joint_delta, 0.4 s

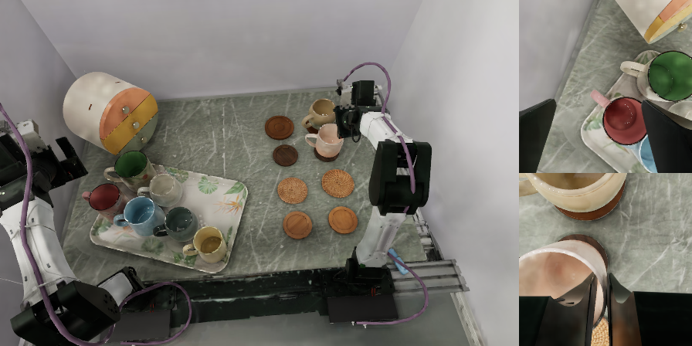R joints -6 109 80 -23 -7 -12, 469 -341 96, 61 5 -79, 12 -99 3, 9. L joints 31 64 65 -38 7 6, 283 455 258, 75 30 -59, 37 -93 0, 91. Camera -140 -40 909, 50 -2 -87, -7 -100 -2

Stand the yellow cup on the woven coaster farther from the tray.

R501508482521501503525 L500500500500500500501
